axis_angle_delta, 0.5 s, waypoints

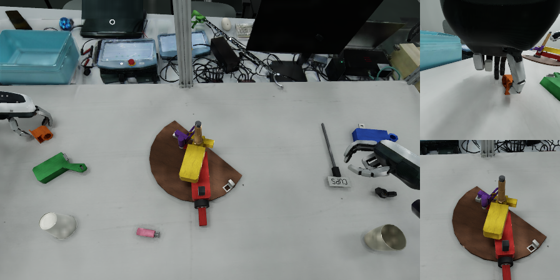R 460 -506 226, 16 97 -19, 95 -21 -24, 37, tips -29 110 191, -30 161 192, -52 159 185, -19 106 114, -62 116 85. L 730 588 35, -55 -46 -70, -69 72 7, 67, tips -66 -90 182, -64 -175 186, -84 -159 173, -37 -102 119, -79 -117 77. Camera 186 -29 844, 50 -7 -86, -6 -100 5

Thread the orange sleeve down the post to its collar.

right position: 0.0 0.0 0.0; rotation: -0.57 -0.47 0.68 0.1; gripper: 4.0; thumb: 0.0 0.1 0.0; index: 0.0 -0.1 0.0; middle: 0.0 0.0 0.0; ring: 0.0 0.0 0.0
left position: -0.3 -0.1 -0.4; rotation: 0.16 -0.97 0.20 0.4; gripper: 6.0; thumb: 0.0 -0.1 0.0; index: 0.0 0.2 -0.1; ring: 0.0 0.0 0.0
